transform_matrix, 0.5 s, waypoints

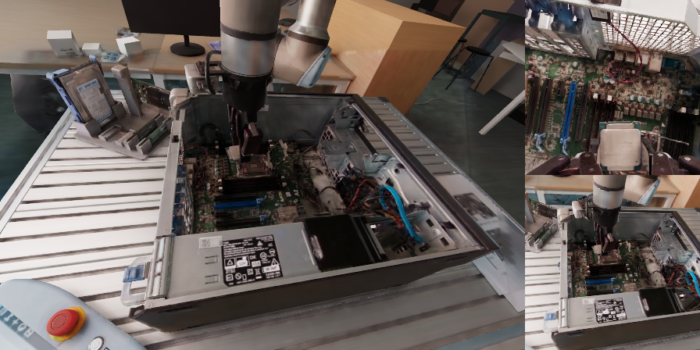R 370 -100 113, 0 0 -100, -99 -16 0, 44. Camera 693 -158 410, -63 23 -75, 20 97 13
matrix: 0.162 -0.987 -0.003 0.370 -0.987 -0.162 -0.004 -0.100 0.003 0.003 -1.000 0.113; gripper: 0.044

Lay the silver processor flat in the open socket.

matrix: -0.014 -1.000 -0.003 0.335 -1.000 0.014 -0.004 -0.059 0.004 0.003 -1.000 0.058; gripper: 0.004
